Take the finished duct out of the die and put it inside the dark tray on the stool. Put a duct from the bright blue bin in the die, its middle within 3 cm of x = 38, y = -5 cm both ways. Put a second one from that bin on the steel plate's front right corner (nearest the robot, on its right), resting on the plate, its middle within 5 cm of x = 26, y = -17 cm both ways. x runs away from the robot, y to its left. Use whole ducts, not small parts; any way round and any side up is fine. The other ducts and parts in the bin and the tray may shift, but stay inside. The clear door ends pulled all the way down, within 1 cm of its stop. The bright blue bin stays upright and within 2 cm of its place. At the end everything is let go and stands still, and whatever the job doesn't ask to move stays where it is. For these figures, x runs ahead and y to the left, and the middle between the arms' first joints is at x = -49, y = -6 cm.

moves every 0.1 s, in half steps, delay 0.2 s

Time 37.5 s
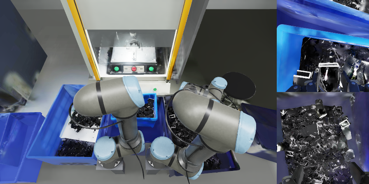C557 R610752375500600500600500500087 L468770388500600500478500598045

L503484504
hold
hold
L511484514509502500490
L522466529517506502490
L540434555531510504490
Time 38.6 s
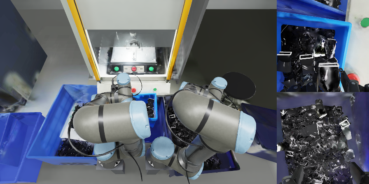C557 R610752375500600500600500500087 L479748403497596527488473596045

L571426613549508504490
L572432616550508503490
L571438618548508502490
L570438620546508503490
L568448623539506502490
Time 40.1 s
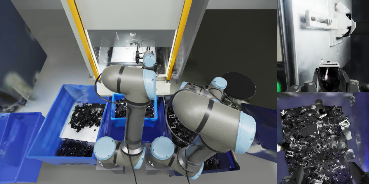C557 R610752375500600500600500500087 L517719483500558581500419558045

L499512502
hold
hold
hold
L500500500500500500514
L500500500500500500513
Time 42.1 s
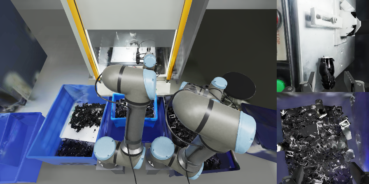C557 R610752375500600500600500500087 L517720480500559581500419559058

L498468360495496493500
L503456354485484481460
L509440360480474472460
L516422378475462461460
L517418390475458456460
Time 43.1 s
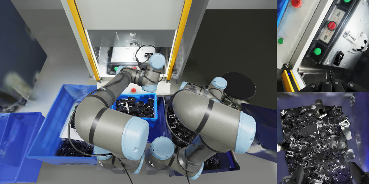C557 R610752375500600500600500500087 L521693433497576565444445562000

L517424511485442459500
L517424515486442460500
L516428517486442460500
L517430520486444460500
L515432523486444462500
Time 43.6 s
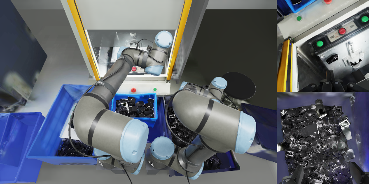C557 R610752375500600500600500500087 L525676434496584553409475533000

L513450538489458472500
L508468551494472481500
L504488555497490492500
L500494549
L500500531
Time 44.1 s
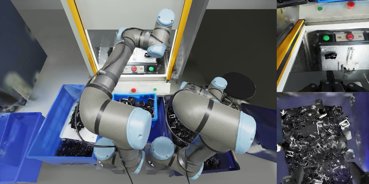C557 R610752375500600500600500500087 L528664443500589546400499501000

L500500518
L501500507
L500500504
hold
hold
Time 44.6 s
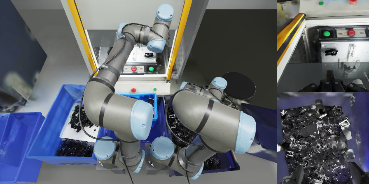C557 R610752375500600500600500500087 L528664448500589545400500500000

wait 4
L499506502
L498512504
L496520503
L496528504
L496534504
L496538504
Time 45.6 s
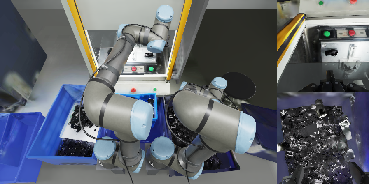C557 R610752375500600500600500500087 L528665449501589546400500501000

L496532504
L496532504
L496532504
L496534504
L496536504
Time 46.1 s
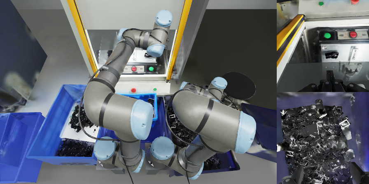C557 R610752375500600500600500500087 L528671449501589546400500501000

L496536504
L496536504
L496534504
L496536504
L496534504
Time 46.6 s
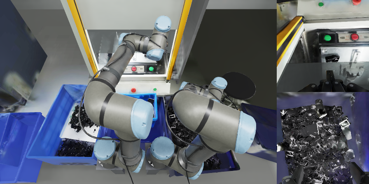C557 R610752375500600500600500500087 L528677449501589545400500501000

L496534504
L496534504
L496534504
L496536504
L496534504
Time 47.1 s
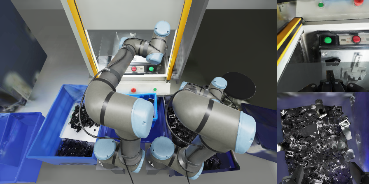C557 R610752375500600500600500500087 L528684449501589545400500501000

L496534504
L496534504
L496536504
L496534504
L496534504
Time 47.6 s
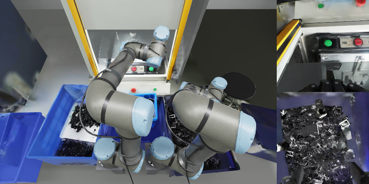C557 R610752375500600500600500500087 L528690449501589545400500501000

L496532504
L496534504
L496532504
L496534504
L496532504
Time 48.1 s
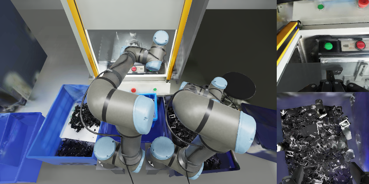C557 R610752375500600500600500500087 L528696448501589545400500501000

L496534504
L496532504
L496532504
L496532504
L496534504
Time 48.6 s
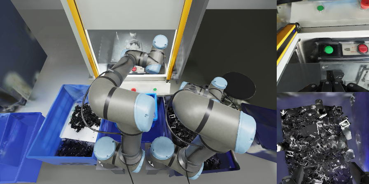C557 R610752375500600500600500500087 L528703448501589545400500501000

L496530504
L496532504
L496530504
L496528504
L496526504
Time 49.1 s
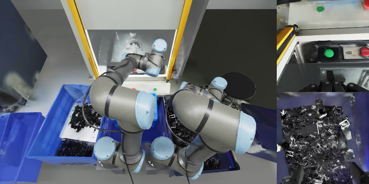C557 R610752375500600500600500500087 L528709448501589545400500501000

L496530504
L496524504
L496528504
L496526504
L496524504
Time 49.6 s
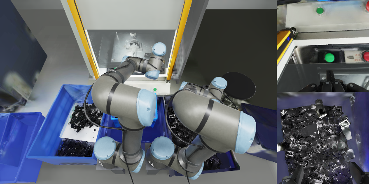C557 R610752375500600500600500500087 L528714448501589545400500501000

L496528504
L496526504
L496526504
L496528504
L496526504
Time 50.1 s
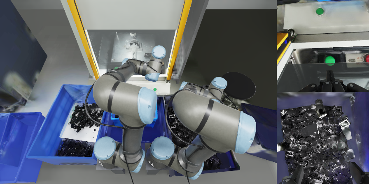C557 R610752375500600500600500500087 L528720448501589545400500501000

L496524504
L496526504
L496526504
L496524504
L496524504
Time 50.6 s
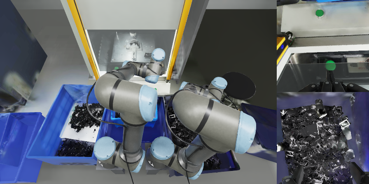C557 R610752375500600500600500500087 L528725448501589545400500501000

L496520504
L496526504
L496526504
L496516504
L496516504
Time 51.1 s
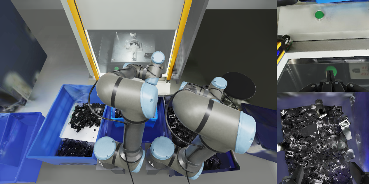C557 R610752375500600500600500500087 L528730448501589545400500501000

L496512504
L496512504
L496512504
L496510504
L496508504
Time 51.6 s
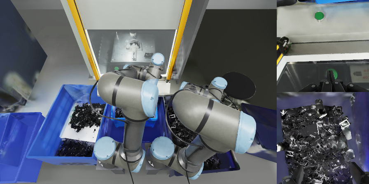C557 R610752375500600500600500500087 L528733448501589545400500501000

L496504504
L495502502
L496500500
L495496487
L496492476
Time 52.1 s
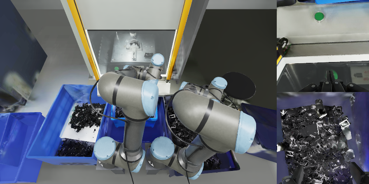C557 R610752375500600500600500500087 L528734448501589545400500501000

L498490472
L501472453500500500540
L500454433500500500540
L500428415500500500540
L500418415500500500540
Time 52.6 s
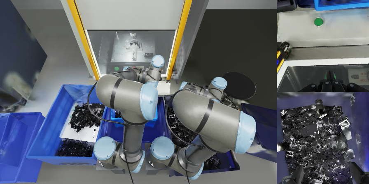C557 R610752375500600500600500500087 L527731442500589545400500500007

L500418428500500500540
L501426440500500500540
L501448462500500500539
L500462473500500500527
L501482489500500500515
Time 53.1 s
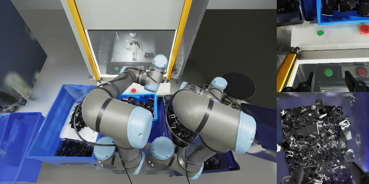C557 R610752375500600500600500500087 L527714426500589545400500500066

L500490496
hold
hold
hold
hold
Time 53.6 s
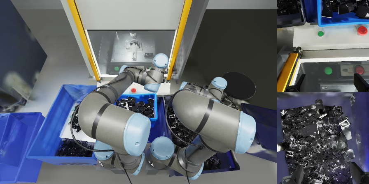C557 R610752375500600500600500500087 L527711424500589545400500500087

hold
hold
hold
hold
hold
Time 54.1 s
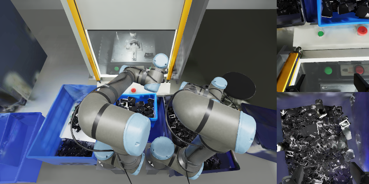C557 R610752375500600500600500500087 L527711424500589545400500500087

hold
hold
hold
hold
hold
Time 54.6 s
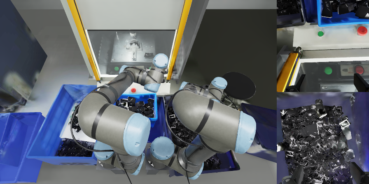C557 R610752375500600500600500500087 L527711424500589545400500500087

done
